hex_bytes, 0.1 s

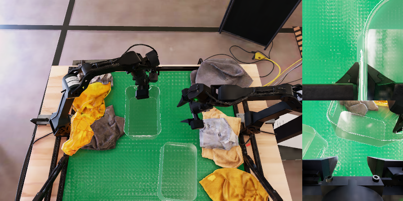R 134 874 339, -59 81 -1, -20 -14 97, 66. L -27 931 487, 23 97 -10, 1 -10 -99, 2. Camera 1024, 0 91 42, 100 0 0

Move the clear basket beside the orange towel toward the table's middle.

80082E80B80380184428B80A7D283C800800800FFF
